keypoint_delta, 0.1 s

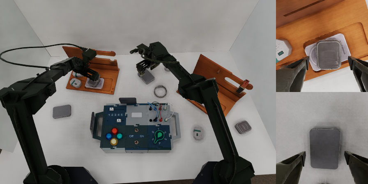R 32 823 552, -15 99 7, 79 8 61, 68. L -265 794 499, 13 96 24, 88 0 -48, 65. Camera 871, -2 89 46, 100 2 0

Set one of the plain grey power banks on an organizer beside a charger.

R500517498498500494506501499 L504502500504501501493501500
